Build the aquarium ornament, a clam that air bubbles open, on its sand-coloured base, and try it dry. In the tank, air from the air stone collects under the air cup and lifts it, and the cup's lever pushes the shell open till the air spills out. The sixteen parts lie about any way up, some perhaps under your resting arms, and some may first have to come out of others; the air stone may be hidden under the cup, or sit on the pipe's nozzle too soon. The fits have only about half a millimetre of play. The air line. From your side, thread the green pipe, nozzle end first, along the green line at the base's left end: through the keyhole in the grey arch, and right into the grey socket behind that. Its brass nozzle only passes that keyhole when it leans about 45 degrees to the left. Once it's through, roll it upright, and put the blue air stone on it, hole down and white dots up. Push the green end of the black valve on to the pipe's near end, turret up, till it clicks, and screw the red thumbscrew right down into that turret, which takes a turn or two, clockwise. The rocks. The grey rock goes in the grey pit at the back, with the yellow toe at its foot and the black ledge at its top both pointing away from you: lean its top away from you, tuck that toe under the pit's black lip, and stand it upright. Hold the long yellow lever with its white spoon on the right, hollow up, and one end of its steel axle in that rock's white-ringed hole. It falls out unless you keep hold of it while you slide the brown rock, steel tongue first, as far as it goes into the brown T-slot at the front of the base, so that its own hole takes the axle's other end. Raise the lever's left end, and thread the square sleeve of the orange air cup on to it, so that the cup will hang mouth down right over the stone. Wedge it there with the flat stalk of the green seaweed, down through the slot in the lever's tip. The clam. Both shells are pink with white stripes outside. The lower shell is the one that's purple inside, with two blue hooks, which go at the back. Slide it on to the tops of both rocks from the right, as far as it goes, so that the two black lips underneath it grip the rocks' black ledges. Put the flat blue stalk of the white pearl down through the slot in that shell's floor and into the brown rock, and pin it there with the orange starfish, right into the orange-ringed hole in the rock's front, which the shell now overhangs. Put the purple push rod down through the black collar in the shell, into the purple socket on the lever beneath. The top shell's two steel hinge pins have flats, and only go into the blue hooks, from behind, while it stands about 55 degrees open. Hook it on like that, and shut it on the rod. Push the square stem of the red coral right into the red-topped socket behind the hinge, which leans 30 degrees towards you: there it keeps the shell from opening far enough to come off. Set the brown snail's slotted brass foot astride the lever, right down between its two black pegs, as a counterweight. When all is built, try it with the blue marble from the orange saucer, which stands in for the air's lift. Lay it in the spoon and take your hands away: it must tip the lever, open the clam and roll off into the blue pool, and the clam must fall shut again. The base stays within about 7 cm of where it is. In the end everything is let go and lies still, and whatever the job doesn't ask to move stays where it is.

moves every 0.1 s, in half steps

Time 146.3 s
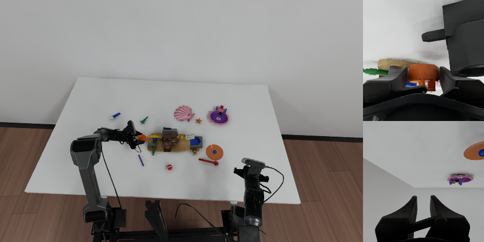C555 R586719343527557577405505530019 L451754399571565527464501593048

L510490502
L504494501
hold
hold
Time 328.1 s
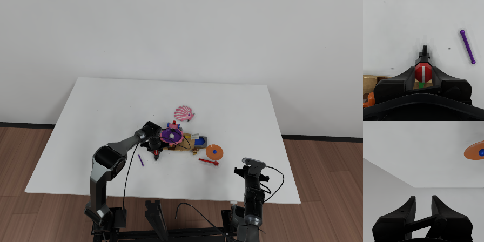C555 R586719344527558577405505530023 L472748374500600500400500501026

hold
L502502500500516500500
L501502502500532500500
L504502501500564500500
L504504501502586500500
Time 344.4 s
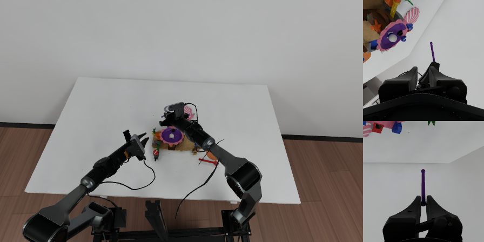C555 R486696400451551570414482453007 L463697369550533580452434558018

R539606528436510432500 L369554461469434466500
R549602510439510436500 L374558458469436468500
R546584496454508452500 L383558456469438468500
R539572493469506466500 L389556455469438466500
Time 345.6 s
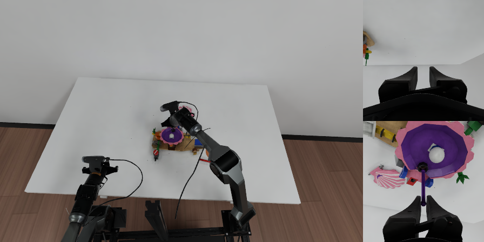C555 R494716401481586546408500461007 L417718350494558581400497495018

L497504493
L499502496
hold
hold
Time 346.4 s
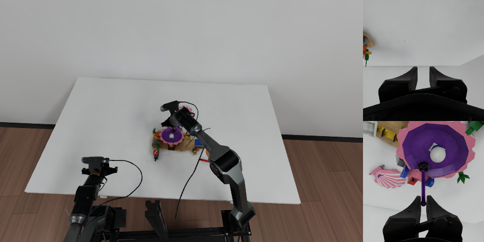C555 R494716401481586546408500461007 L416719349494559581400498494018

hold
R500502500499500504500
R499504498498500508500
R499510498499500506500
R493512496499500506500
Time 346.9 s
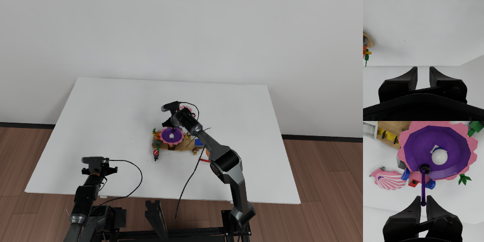C555 R495717401481587546408500461007 L416719349494559581400498494018

R490512498
R492514498
R490512498
R492508498
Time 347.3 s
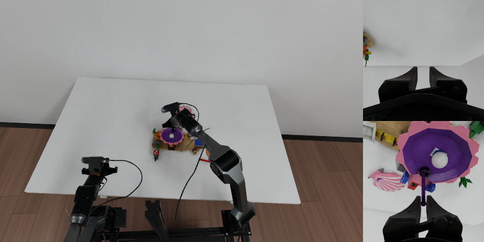C555 R495719401480587546408499461007 L416719349494559581400498494018

R492504498
R493504496
R493502496
R493502496
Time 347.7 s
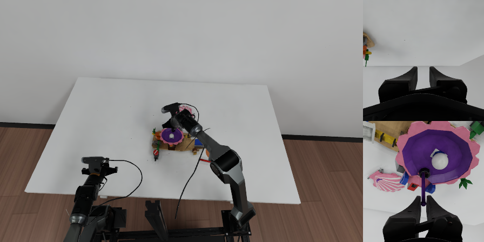C555 R495720401480587546408499461007 L416719349494559581400498494018

R492498498
R492498498
R495496497
R497498497
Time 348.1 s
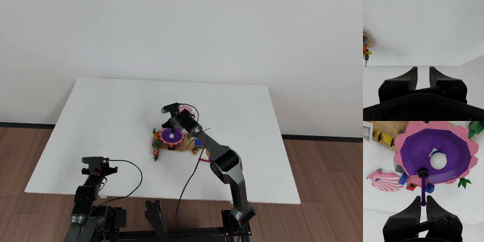C555 R494720401479586546408499461007 L416719349494559581400498494018

hold
hold
hold
hold
hold
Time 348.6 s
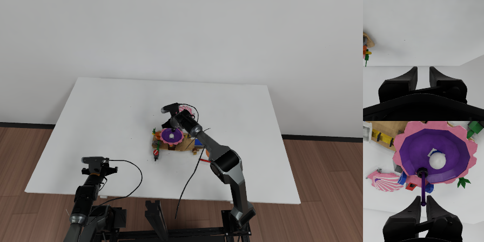C555 R494720401479586546408498461007 L416719349494559581400498494018

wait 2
R498512500
R498522500
R498532500
R498534501
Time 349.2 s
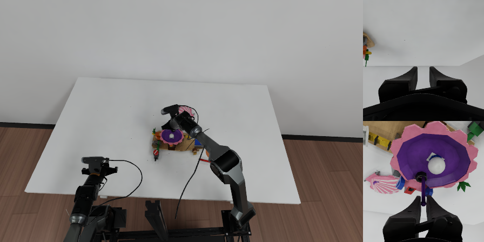C555 R494722401479586546408498461007 L416719349494559581400498494018

R500526502
R500526502
R500528502
R500530502
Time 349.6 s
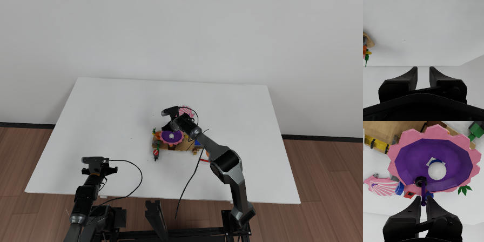C555 R494725401478586546408497461007 L416719349494559581400498494018

R501524502
R501526502
R501526502
R501530502
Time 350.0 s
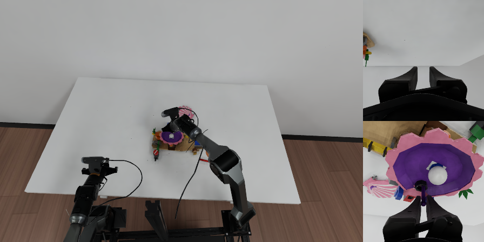C555 R493727401477586546408497461007 L416719349494559581400498494018

R501530502
R501524502
R501518502
R501514502
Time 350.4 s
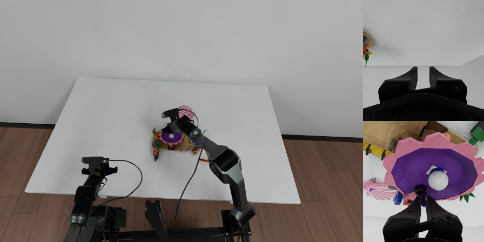C555 R493729401477586546408496462007 L416719349494559581400498494018

R502514500
R502512500
R502510500
R502508500
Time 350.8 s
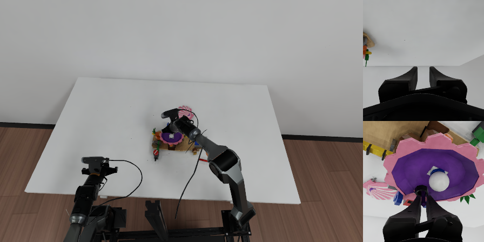C555 R493729401478586546408497461007 L416719349494559581400498494018

R502508500
R502508500
R502508500
R502506500
R502504500
R502506500
R502506500
R502504499500500500514
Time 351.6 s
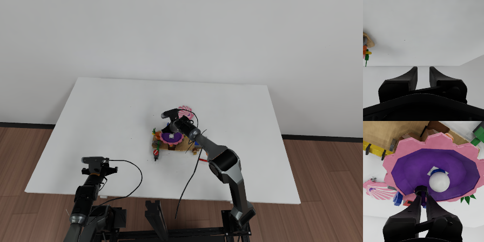C555 R493731401478586546408498461010 L416719349494559581400498494018

R502504499500500500509
R500494500
R502488500
R500488500
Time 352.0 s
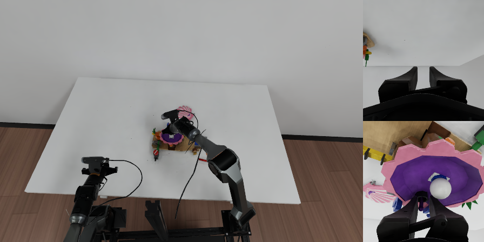C555 R493732401479586546408498461017 L416719349494559581400498494018

R502488500
R502488500
R500490500
R500490502
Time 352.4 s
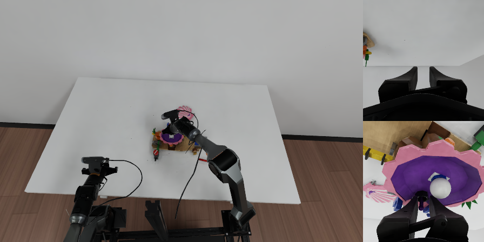C555 R494732401479586546408498461017 L416719349494559581400498494018

R500492502
R500494502
hold
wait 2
R509470490
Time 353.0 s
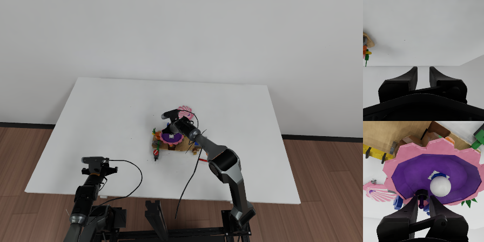C555 R494731401478586546408498461017 L416719349494559581400498494018

R519442480
R536420502504486507500
R548418530505474512500
R554456552505466514540
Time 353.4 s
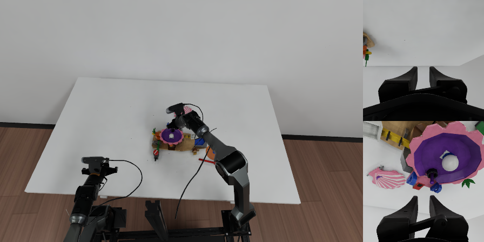C555 R500718403471583547411495454024 L416719349494559581400498494018

R550488559505462514540
R533506543502468511540
R529524544504468511540
R530534546505466512528
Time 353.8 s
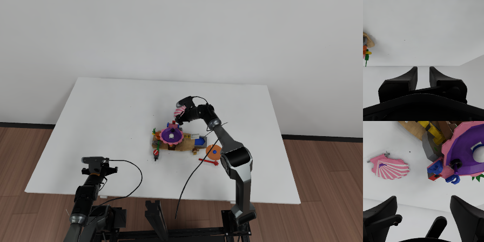C555 R508718412458579544421491440085 L416719349494559581400498494018

R527532543507470512511
R530538546511472513500
R530542548513472513500
R529544550515472514500
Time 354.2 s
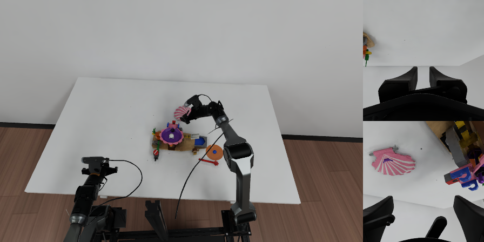C555 R515724421447573542431491428091 L416719349494559581400498494018

R532552549517476514500
R530556546517480516500
R530560548519480517500
R520546536515486514500
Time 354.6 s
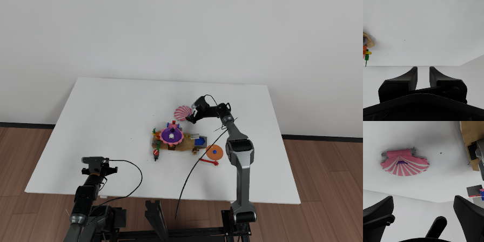C555 R521731428438566543439494421091 L416719349494559581400498494018

R519550533514488511500
R515556530514490510500
R519566533516490510500
R515554524510494509500
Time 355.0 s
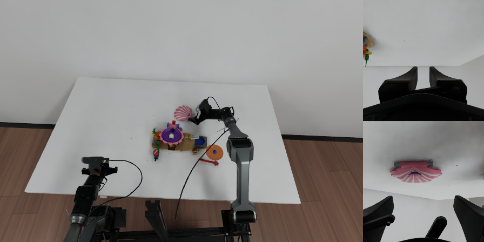C555 R526742435433559546443499418091 L416719349494559581400498494018

R512550519508496508500
R507544516506496508500
R503544515506496508500
R502542511504496507500
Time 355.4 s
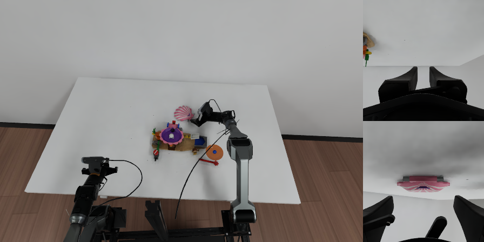C555 R528750437432556547444501417091 L416719349494559581400498494018

R499530506503496507500
R491520504
R485516505
R481516504
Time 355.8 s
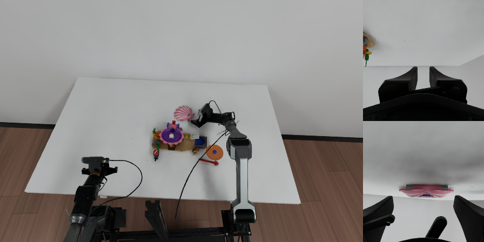C555 R529753439431555548444502417091 L416719349494559581400498494018

R477518501
R475518500
R475518500
R477516503
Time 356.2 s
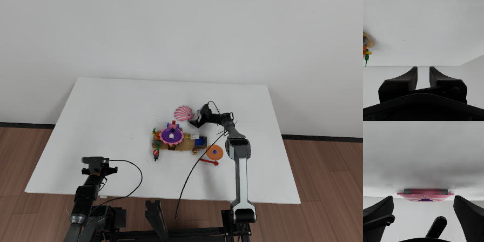C555 R527755439431554547444501417091 L416719349494559581400498494018

R481512502
R485508501
R488506499
R490504500
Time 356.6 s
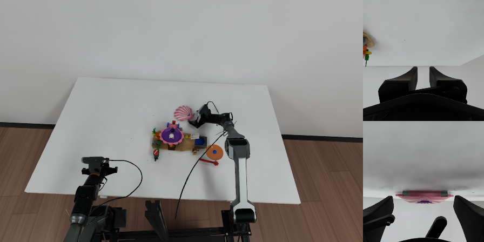C555 R526756440430554547445501416091 L416719349494559581400498494018

R490504500
R490504500
R494502499
hold
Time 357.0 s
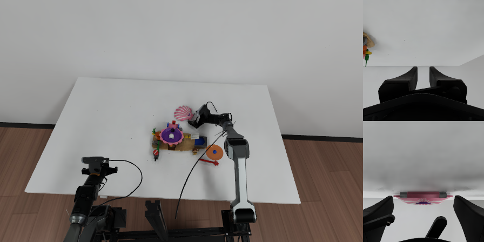C555 R525756440430554547445500417091 L416719349494559581400498494018

hold
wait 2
R495506503
R490510508
R488512509
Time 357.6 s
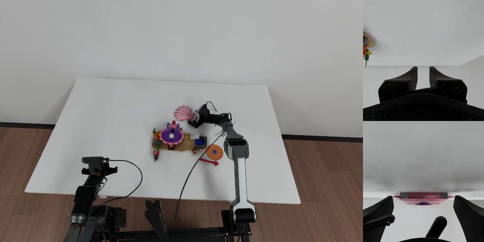C555 R524757440429553547445501416091 L416719349494559581400498494018

R490508506
R490508506
R492510508
R491512510
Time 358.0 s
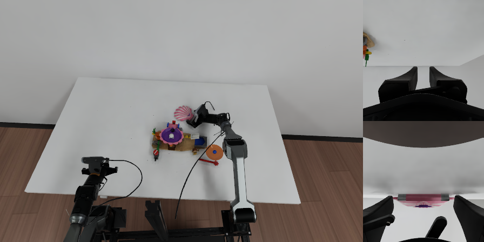C555 R522758442429552547445500416091 L416719349494559581400498494018

R492512506
R495510503
R500506502
R502504500499502496460
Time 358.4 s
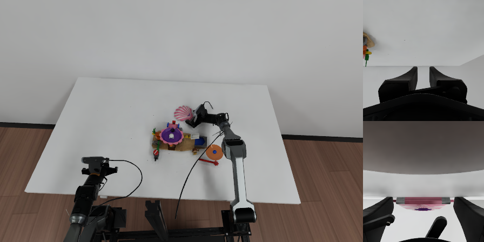C555 R521759442429552547445500416084 L416719349494559581400498494018

R502504500499502496460
R502504500499502498460
R502504500499500498460
R502504499499500498460
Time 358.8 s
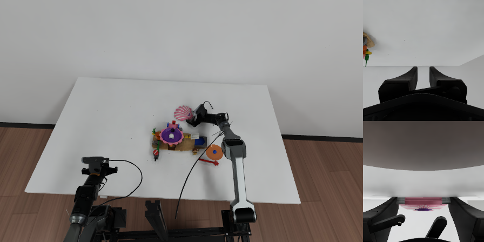C555 R521759442429553547445500417076 L416719349494559581400498494018

R502504499499500498460
R502504499
R502504499
R502504500
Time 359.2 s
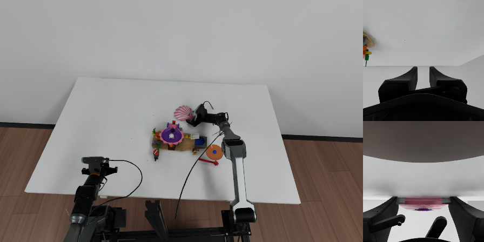C555 R521759442430553547445500417076 L416719349494559581400498494018

R502504500
hold
R502504499
R502504500
R502504500
R502504499
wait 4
R504488499
R506476499
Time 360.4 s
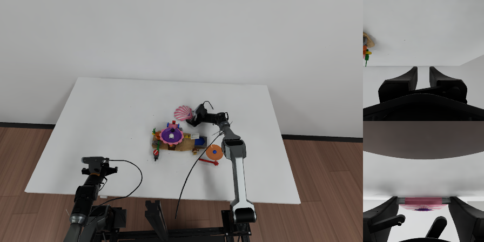C555 R521759442430554547445500416076 L416719349494559581400498494018

R506464499
R506452499
R502456500
R498458501
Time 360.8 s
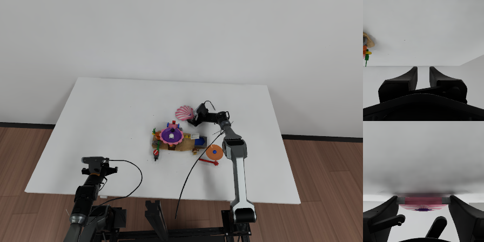C555 R523758442431556546444500417076 L416719349494559581400498494018

R492462500505498505490
R489462502505498505490
R491462502505498505490
R491460504505498505490
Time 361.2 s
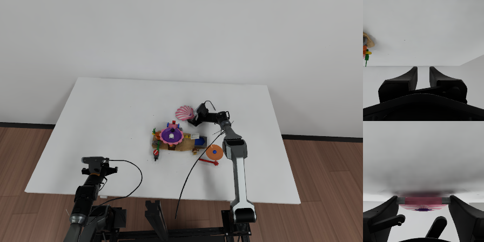C555 R523757442431556546444500417076 L416719349494559581400498494018

R491466502505498505490
R491474502
R495484503
R498494501
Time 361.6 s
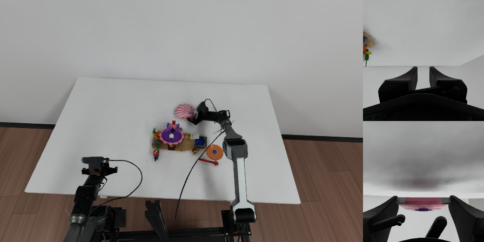C555 R522753442430554547444500417076 L416719349494559581400498494018

hold
hold
hold
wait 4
R490472489505498487490 L519492505497494479500
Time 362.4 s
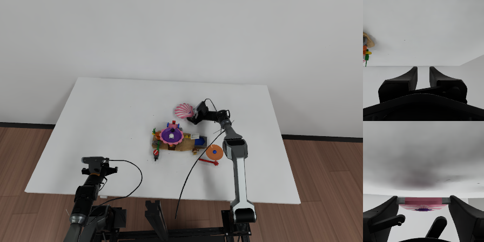C555 R522753442430554547445500417076 L416719349494559581400498494018

R482440479510496476490 L537486507491490459500
R478400462522494458490 L561474512483482432500
R481378448531494446490 L577468514477478416500
R486372437541494438490 L589464515469474404500
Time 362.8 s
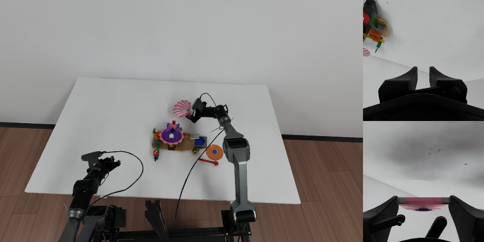C555 R518735435439562550452522415076 L425715351508565575407532483018

R489372434547492433490 L594462512464472401500
R496378431555492433490 L596462510457472402500
R498380432558490436490 L596460510453474403500
R498382432566486437490 L596458510449476404500
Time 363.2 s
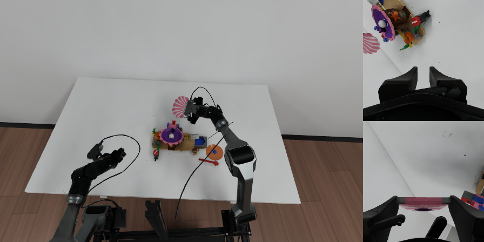C555 R516716424456564562471556422076 L438710352531570565434565462018

R496382431572482439490 L597456508446478405500
R494386429578476440490 L597452508441482408500
R491388426582472441490 L597448508437484409500
R483398422583464446490 L593446507434490413500
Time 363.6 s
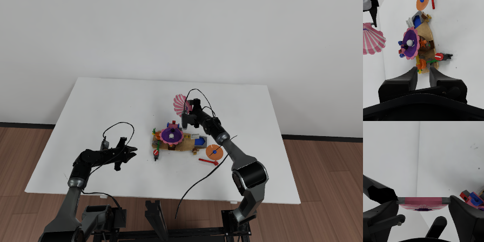C555 R516697410466548581511588453076 L455703354562563546482570430018

R474408418584456448490 L591444505434494415500
R465426414579448453490 L585462508444502433500
R459442410574442456490 L582480511452510452500
R453466405566436456490 L572500515473510473500
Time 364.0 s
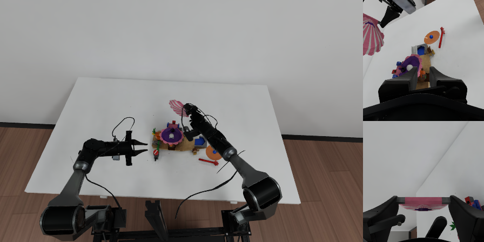C555 R513686397452525584544590498076 L468699356581550530504547412018

R446484397560430456490 L568514516487508487500
R445510393547426458490 L545512511496504493500
R448530389539424458490 L525506508
R451548396524426460490 L512500503
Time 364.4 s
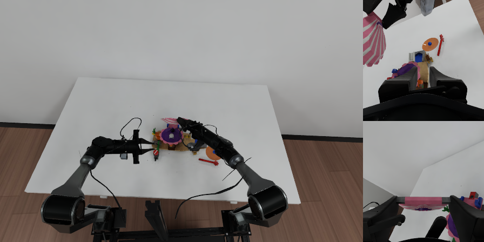C555 R507686384431519570557574536076 L474701358584548527504543410018

R455560403515428460490 L508500500
R466560418506438466490 L506502499
R475564430501446471490 L506500499
R484546455496464483490 L504500499
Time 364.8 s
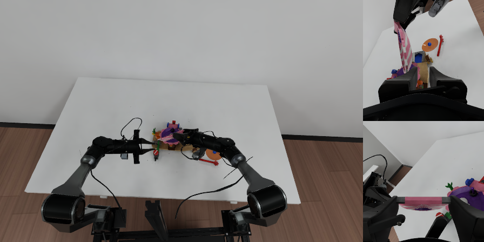C555 R502694370416531545554557562076 L474701358584548527504543410018

R490528473494480492490 L504498499
R493514484494490499490
R494510490494494501490
R494508490494494501490
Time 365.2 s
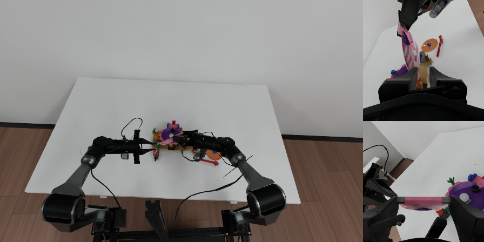C555 R501696369415533541552556564076 L474701358584547526504543410018

R494508490493494503490
R496508493494496501490
R497506495
R499504498
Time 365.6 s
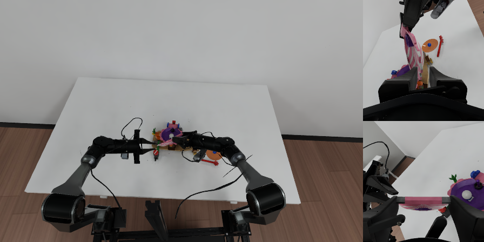C555 R501697368414534539551558564076 L475701358584547526504543410018

hold
hold
hold
L511506505
L520512509
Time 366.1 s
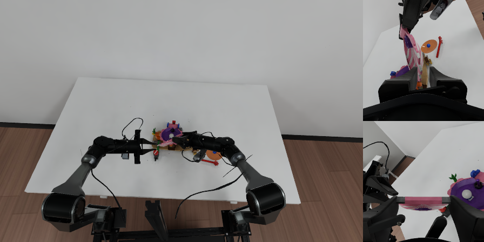C555 R501697368414534539551558563076 L476701358585547525503543410018

L524514512500500500500
L515510514
L511508513
L511508513
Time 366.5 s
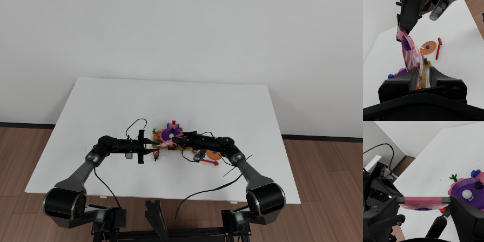C555 R501697368414534538551558564076 L479703359585547524502542409018

L511508513502500500500
L513508513
L514508511
L512508511
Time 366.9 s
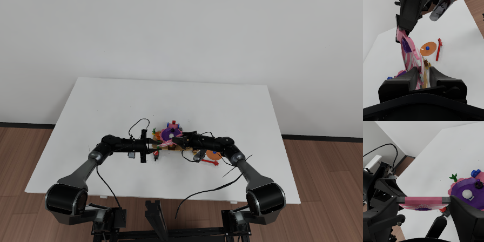C555 R500697368414534538551558564076 L482704360585547523501542409018

L506506510
L500504508
L498502508501498502482
L499502506501498502482
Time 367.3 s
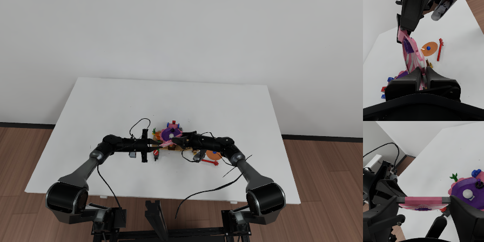C555 R500697367414534538551558564076 L482704360585547523502542409008

L497504503500498502493
L498504501500498502493
L498504501500498502493
L498502501
L498502501
L498502501
hold
R502500500500500502514
R502500500500500502514
